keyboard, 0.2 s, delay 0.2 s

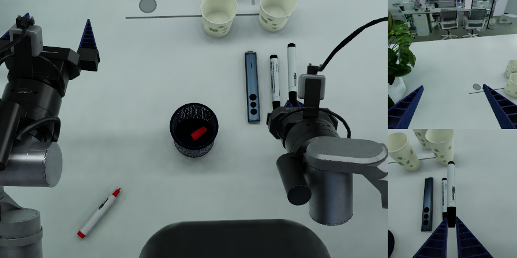R 192 1050 313, -4 72 69, 100 7 -1, 16. L -233 895 414, 10 27 96, 99 0 -11, 103. Camera 1129, 0 97 24, 100 0 0

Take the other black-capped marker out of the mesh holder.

R> d2 f19 x16
